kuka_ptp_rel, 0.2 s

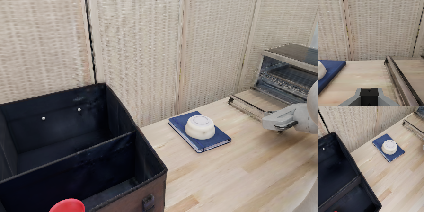R joints -47 19 -7 -158 124 110 -130, 332 -232 93, 94 2 -35, 2 -100 -1, 0. Camera -78 520 556, 72 -48 -50, -55 -84 2

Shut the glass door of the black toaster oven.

PTP_REL {A1 -4.81, A2 4.56, A3 -7.25, A4 4.94, A5 -1.76, A6 -0.75, A7 2.08}
